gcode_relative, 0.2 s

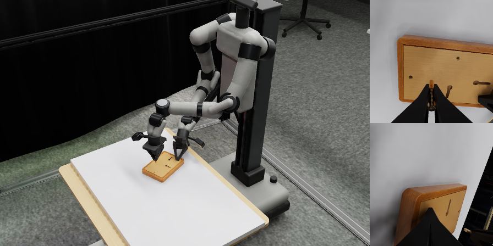R 382 70 29, 61 51 -60, 46 39 80, 0. L 494 60 74, -1 -1 -100, -89 -46 1, 6. Camera 1241 1370 1292, -47 -68 -56, -82 57 0

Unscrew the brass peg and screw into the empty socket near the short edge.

T1 G91 G1 X-0.5 Y0.7 Z0.0 A0.0 B0.3 C0.3 S0.0
T2 G91 G1 X3.2 Y5.0 Z-0.9 A0.0 B0.0 C-0.8 S0.0
